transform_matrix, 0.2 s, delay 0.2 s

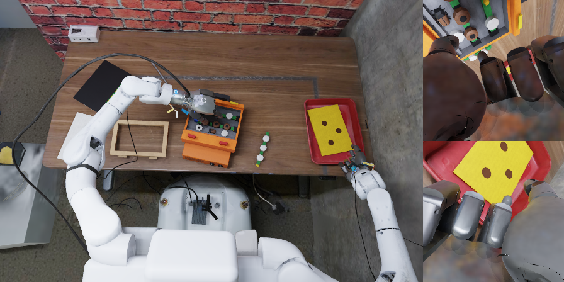R 403 -604 143, 93 4 -35, 34 20 92, 26, tips -19 -138 247, -16 -171 247, -3 -137 150, 18 -140 143, 34 -152 127. L 507 -26 177, 6 -22 -97, 29 -93 23, 33, tips -47 145 238, -45 185 237, -19 146 142, 0 150 132, 19 159 122. Camera 29 -29 1306, 32 0 -95, 3 -100 1
right matrix: -0.106 0.340 0.934 0.403 0.980 0.196 0.040 -0.604 -0.170 0.920 -0.354 0.143; gripper: 0.026; thumb: -0.019 -0.138 0.247; index: -0.016 -0.171 0.247; middle: -0.003 -0.137 0.150; ring: 0.018 -0.140 0.143; little: 0.034 -0.152 0.127
left matrix: 0.955 0.290 0.060 0.507 0.296 -0.930 -0.218 -0.026 -0.007 0.226 -0.974 0.177; gripper: 0.033; thumb: -0.047 0.145 0.238; index: -0.045 0.185 0.237; middle: -0.019 0.146 0.142; ring: 0.000 0.150 0.132; little: 0.019 0.159 0.122

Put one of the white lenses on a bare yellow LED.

right matrix: -0.106 0.342 0.934 0.403 0.980 0.197 0.039 -0.604 -0.171 0.919 -0.356 0.143; gripper: 0.028; thumb: -0.018 -0.139 0.247; index: -0.016 -0.171 0.246
left matrix: 0.995 0.070 0.067 0.494 0.081 -0.980 -0.181 -0.069 0.053 0.185 -0.981 0.163; gripper: 0.036
